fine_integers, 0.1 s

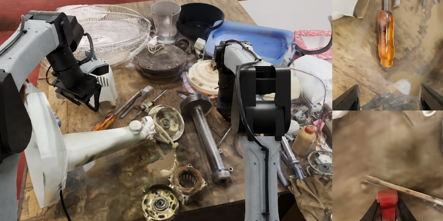R 470 -278 14, -4 -16 -99, -96 27 0, 16. L 432 140 130, 1 -16 -99, -55 -82 13, 60. Camera -99 -53 681, 67 -3 -74, -4 -100 0
47009,-27775,1391,18175,-23901,1558,1616,43233,14037,13011,28640,-8650,856,5965

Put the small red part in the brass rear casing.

46952,-27715,1388,18156,-23873,1458,0,43232,14037,13011,28640,-8651,868,5996
